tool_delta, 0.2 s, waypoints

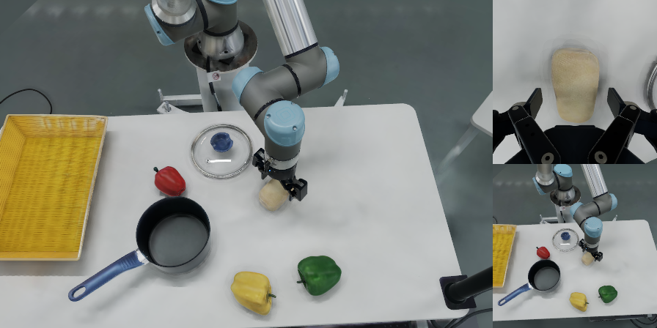R 59 938 432, 1 100 0, -74 1 67, 88. Camera 978, -2 88 47, 100 2 0

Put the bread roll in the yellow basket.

R499501517500500500500
